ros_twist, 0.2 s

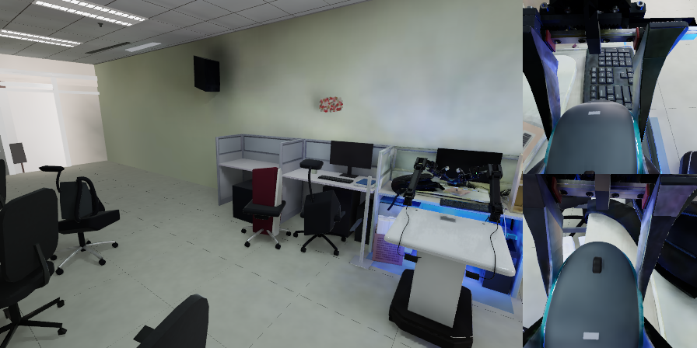R 411 -11 228, 3 90 -44, 100 -1 4, 60. L 412 27 232, -3 -90 -44, -100 3 0, 59. Camera -2638 73 901, 79 56 -24, 58 -82 0

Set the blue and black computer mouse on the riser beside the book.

right_twist: {linear: {x: 0.004, y: -0.001, z: 0.002}, angular: {x: 0.00, y: 0.01, z: -0.01}}
right_gripper: {position: 0.019}
left_twist: {linear: {x: 0.007, y: 0.004, z: 0.000}, angular: {x: -0.01, y: -0.03, z: 0.01}}
left_gripper: {position: 0.018}
